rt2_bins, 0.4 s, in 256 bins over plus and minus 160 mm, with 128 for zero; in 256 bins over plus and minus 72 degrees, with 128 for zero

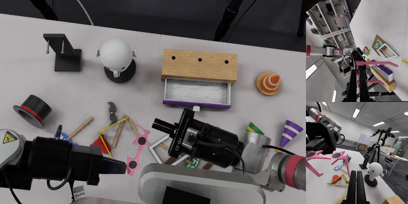R 262 17 191, 22 97 9, 95 -23 21, 0. L 149 89 219, 1 -95 -30, 28 29 -91, 4. Camera 129 11 934, 24 3 -97, 13 -99 0

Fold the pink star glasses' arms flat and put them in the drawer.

0 130 138 129 128 128 128 255 128 128 128 128 128 128 255
